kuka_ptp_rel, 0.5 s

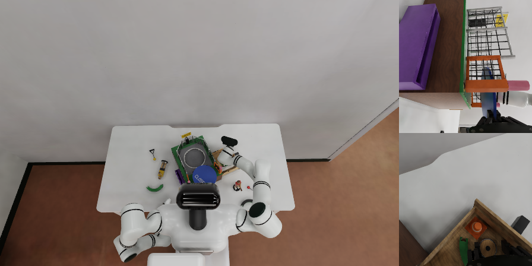R joints 57 104 -140 -53 -137 -61 257, 447 -178 42, 32 -11 -94, -33 -94 0, 43. L joints 23 -114 159 67 156 -49 -247, 228 -6 156, 79 -60 -9, 6 -8 100, 5. Camera -129 -25 1441, 48 2 -88, -1 -100 -2

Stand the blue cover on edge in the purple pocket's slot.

R: PTP_REL {A1 -3.43, A2 -10.41, A3 -0.47, A4 -17.76, A5 3.59, A6 -4.32, A7 -6.60}
R: GRIP(40.7)
L: PTP_REL {A1 7.41, A2 13.30, A3 -5.10, A4 32.43, A5 -0.79, A6 21.68, A7 8.81}
L: GRIP(0.5)
